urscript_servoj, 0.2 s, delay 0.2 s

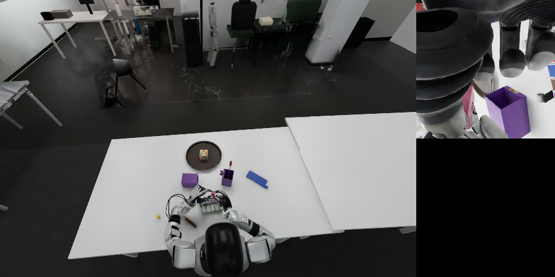R joints -10 -33 43 -38 68 18 -63, 283 2 144, 46 87 19, -79 30 54, 28, tips -7 -80 131, -8 -121 131, 4 -79 86, 19 -84 84, 33 -87 74. L joints -22 26 -25 35 39 -63 35, 287 25 149, 9 -97 -22, 48 -15 86, 28, tips -12 76 135, -14 117 134, -1 79 85, 14 83 83, 28 83 77. Camera -73 42 1062, 64 -2 -77, -6 -100 -2
servoj([-0.1771, -0.5697, 0.7555, -0.6564, 1.1851, 0.3120, -1.1004]) # right
rq_move(171) # right
set_thumb([-0.007, -0.080, 0.131]) # right
set_index([-0.008, -0.121, 0.131]) # right
set_middle([0.004, -0.079, 0.086]) # right
set_ring([0.019, -0.084, 0.084]) # right
set_little([0.033, -0.087, 0.074]) # right
servoj([-0.3808, 0.4575, -0.4330, 0.6147, 0.6846, -1.0926, 0.6026]) # left
rq_move(172) # left
set_thumb([-0.012, 0.076, 0.135]) # left
set_index([-0.014, 0.117, 0.134]) # left
set_middle([-0.001, 0.079, 0.085]) # left
set_ring([0.014, 0.083, 0.083]) # left
set_little([0.028, 0.083, 0.077]) # left

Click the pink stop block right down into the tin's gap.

rq_move(255) # right
servoj([-0.3761, 0.5032, -0.4214, 0.6327, 0.6489, -1.1304, 0.5910]) # left
rq_move(158) # left
set_thumb([-0.012, 0.077, 0.134]) # left
set_index([-0.014, 0.116, 0.134]) # left
